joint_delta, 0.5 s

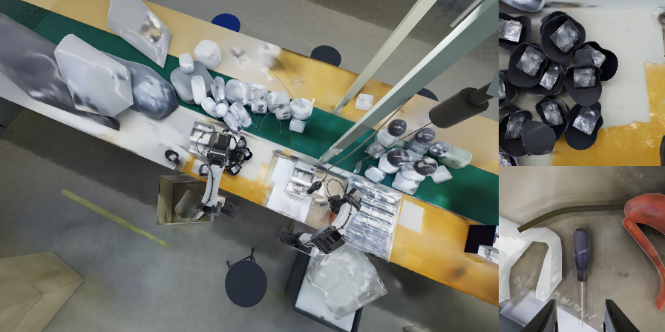R joints -21 95 71 -64 -6 27, 284 -352 94, 7 9 -99, -74 -66 -11, 30. L joints 13 77 98 -83 7 11, 278 301 301, 46 -2 -89, 0 -100 2, 98. Camera -29 76 1343, 25 10 -96, 42 -91 2

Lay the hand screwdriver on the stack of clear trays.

R526519411596502512499
